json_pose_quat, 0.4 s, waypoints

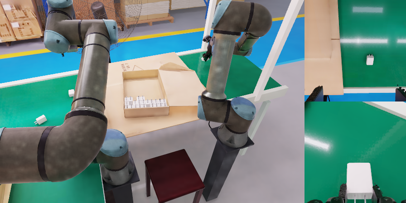R 627 -501 78, 43 -8 -90, 27 -94 22, 34. L 373 377 417, 47 2 -88, -1 100 2, 88. Camera -547 330 906, 70 -24 -67, -32 -95 1
{"right": {"position": [0.627, -0.501, 0.078], "rotation": [0.078, 0.962, 0.158, 0.208], "gripper": 0.034}, "left": {"position": [0.373, 0.377, 0.417], "rotation": [0.244, -0.004, 0.970, 0.011], "gripper": 0.088}}

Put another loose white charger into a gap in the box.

{"right": {"position": [0.647, -0.386, 0.120], "rotation": [0.055, 0.954, 0.224, 0.191], "gripper": 0.000}}
